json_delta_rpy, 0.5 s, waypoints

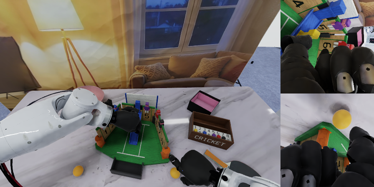R 319 -157 77, 11 22 -97, -93 -33 -18, 54, tips -69 -99 192, -58 -167 207, -50 -116 104, -25 -109 113, -14 -106 107. L 491 30 146, 59 -13 -80, -22 -98 0, 29, tips -22 119 208, -9 145 208, -23 116 122, -2 109 119, 11 106 111. Camera 164 -9 619, 72 1 -69, 0 -100 -2

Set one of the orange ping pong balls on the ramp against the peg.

{"right": {"position": {"x": -4.0, "y": 0.0, "z": -18.0}, "rotation": {"roll": -0.2, "pitch": 0.2, "yaw": -1.0}, "grip": 0.62, "thumb": {"thumb_x": 0.6, "thumb_y": -0.5, "thumb_z": 0.0}, "index": {"index_x": 0.6, "index_y": 0.8, "index_z": -0.1}}, "left": {"position": {"x": 1.0, "y": -0.1, "z": -0.7}, "rotation": {"roll": 0.0, "pitch": -0.4, "yaw": -0.5}, "grip": 0.33, "thumb": {"thumb_x": 0.9, "thumb_y": 0.9, "thumb_z": -0.4}, "index": {"index_x": 0.1, "index_y": -0.3, "index_z": -0.2}}}
